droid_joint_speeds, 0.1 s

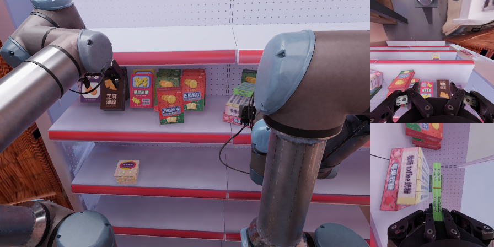R joints 90 -86 147 -233 -102 92, 490 -207 114, 97 -22 -12, 12 -3 99, 20. L joints 71 -126 113 -104 -82 -15, 377 333 206, 48 -1 -88, 2 100 -1, 87. Camera -344 -3 540, 83 10 -54, 9 -99 -4

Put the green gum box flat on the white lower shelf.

[0.00, 0.01, 0.00, -0.01, 0.00, 0.00, 1.00, 0.00, 0.00, 0.00, 0.00, 0.00, 0.00, 0.00]
